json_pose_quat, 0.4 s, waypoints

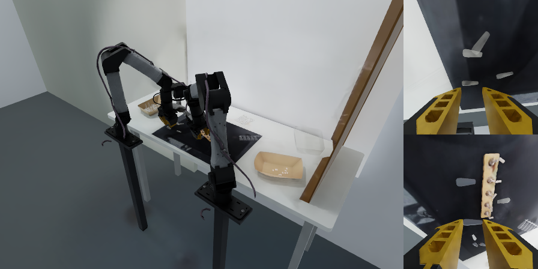R 229 -14 42, 21 -4 -98, 93 -30 21, 31. L 204 195 27, -1 -1 -100, -8 -100 1, 34. Camera -539 -682 777, 61 54 -58, 66 -75 -1
{"right": {"position": [0.229, -0.014, 0.042], "rotation": [0.079, 0.802, 0.588, 0.075], "gripper": 0.031}, "left": {"position": [0.204, 0.195, 0.027], "rotation": [0.006, 0.999, -0.039, -0.005], "gripper": 0.034}}

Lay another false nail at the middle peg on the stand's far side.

{"right": {"position": [0.224, -0.021, 0.026], "rotation": [0.092, 0.797, 0.594, 0.057], "gripper": 0.026}, "left": {"position": [0.203, 0.197, 0.024], "rotation": [-0.004, 0.999, -0.039, -0.009], "gripper": 0.035}}
